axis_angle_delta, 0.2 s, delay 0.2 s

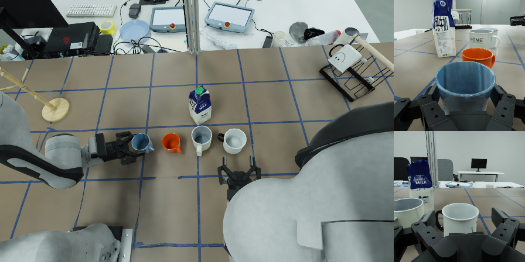R 281 -151 122, 99 -8 -8, -7 -100 7, 85. L 371 235 57, 31 -92 -26, -95 -32 0, 70. Camera 98 -24 780, 41 3 -91, -2 -100 -4

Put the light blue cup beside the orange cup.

right position: 0.0 0.0 -0.4; rotation: -0.26 0.16 -0.95 0.2; gripper: 8.5
left position: 0.0 0.2 -0.2; rotation: 0.82 -0.53 0.24 0.4; gripper: 4.5
